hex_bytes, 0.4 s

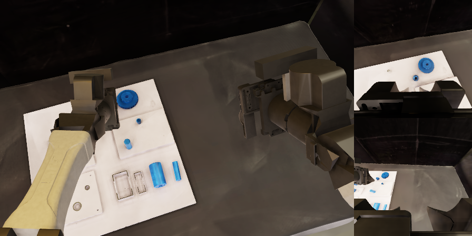R 167 543 271, -25 66 71, 95 0 33, 74. L -186 717 337, -6 78 63, 100 0 10, 30. Camera 766, 0 90 43, 100 0 0

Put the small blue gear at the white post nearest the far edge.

80080080080080080000080A8148027F17F87FD973
